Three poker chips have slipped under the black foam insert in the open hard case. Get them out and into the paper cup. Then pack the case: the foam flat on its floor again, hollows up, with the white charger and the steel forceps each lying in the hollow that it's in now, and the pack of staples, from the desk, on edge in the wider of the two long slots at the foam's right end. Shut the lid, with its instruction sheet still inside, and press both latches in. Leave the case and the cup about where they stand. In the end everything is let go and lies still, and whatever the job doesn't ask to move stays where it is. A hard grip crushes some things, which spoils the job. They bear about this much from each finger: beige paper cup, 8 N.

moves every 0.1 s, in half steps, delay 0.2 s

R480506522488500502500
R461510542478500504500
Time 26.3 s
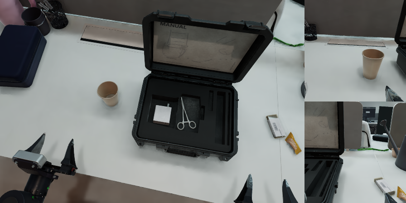C565 R576651262515495599599498485088 L430655291520503598598496480088

R458500548476504504500
R462492549478508504500
R461496552479508506500
R459502552477506506500
R457502552477506508500
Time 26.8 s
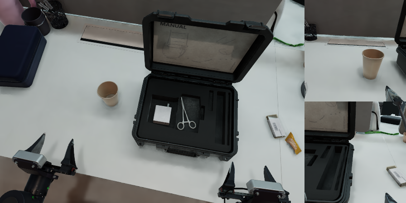C565 R566655272513518598599496487088 L430655291520503598598496480088

R454506551475504509500
R454508549473504507500
R454512549471504507500
R454514549471504507500
R456514547470504505500
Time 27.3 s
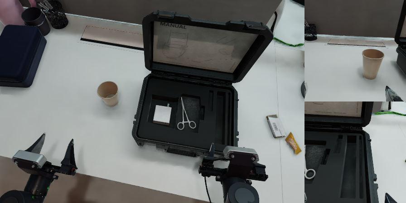C565 R554657286513539591599497487088 L430655291520503598598496480088

R454512547470504505500
R454514547470504505500
R451516545469502508490
R451516543469502508490
R451516543469502506482
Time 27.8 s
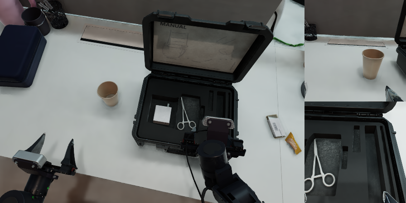C565 R541660300513563577599497485084 L430655291520503598598496480088

R451516543469502506487
R471512521480502504493
R477510516482502503476
R472506523480502502477
R470506526480502504488
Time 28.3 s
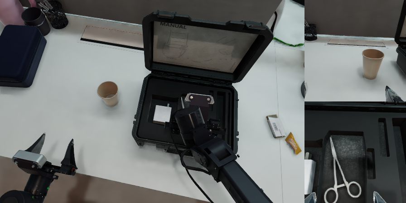C565 R532663310511577563599498485055 L430655291520503598598496480088

R485506507486502501500
R489504504490502500474
R486502511490500502474
R484502511490500502486
R487502506490500502500
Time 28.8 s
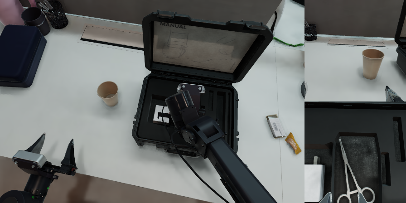C565 R526665315510583555599499484019 L430655291520503598598496480088

R491502506492502501500
R493502505492502501500
R493502505492502499500
R493500505492502499500
hold
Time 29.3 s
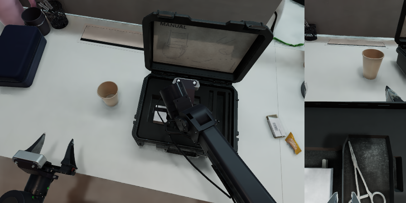C565 R523666318509587549599499484018 L430655291520503598598496480088

R499500496
R501498496
R502498498
R500498498
R499496496
